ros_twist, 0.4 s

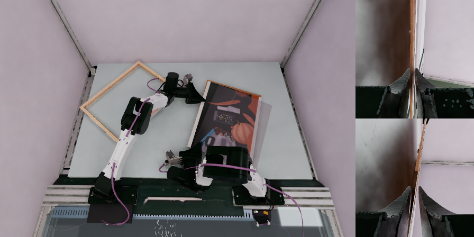R 220 -64 47, 99 -6 -13, 13 -7 99, 11. L 474 -99 47, 5 -98 -21, -2 -21 98, 6. Camera -156 -8 970, 49 4 -87, 1 -100 -4

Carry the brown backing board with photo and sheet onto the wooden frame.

right_twist: {linear: {x: 0.058, y: 0.060, z: 0.147}, angular: {x: -0.02, y: -0.25, z: 0.04}}
right_gripper: {position: 0.000}
left_twist: {linear: {x: 0.057, y: 0.060, z: 0.149}, angular: {x: -0.39, y: 0.02, z: 0.03}}
left_gripper: {position: 0.000}
